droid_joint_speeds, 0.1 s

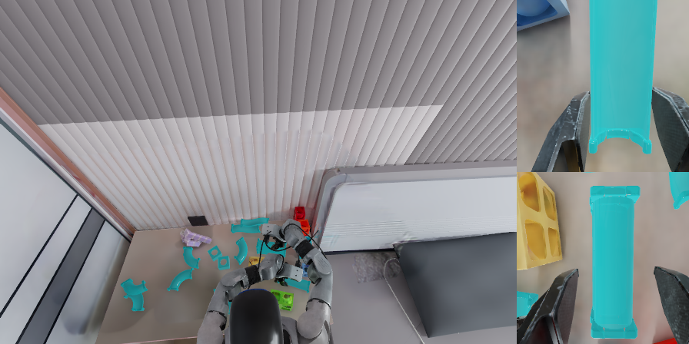R joints -73 -37 52 32 15 39 68, 369 -88 99, 10 41 -90, 97 -26 -1, 54. L joints -76 0 -75 28 -12 43 -59, 229 -129 22, -16 -34 -93, -92 40 1, 39. Camera -47 -11 1051, 66 -4 -75, -10 -99 -3

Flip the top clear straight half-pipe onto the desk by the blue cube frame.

[0.07, 0.17, 0.03, 0.27, -0.04, -0.23, -0.11, 0.34, 0.03, 0.02, -0.02, -0.02, 0.00, 0.00, 0.03, 1.00]
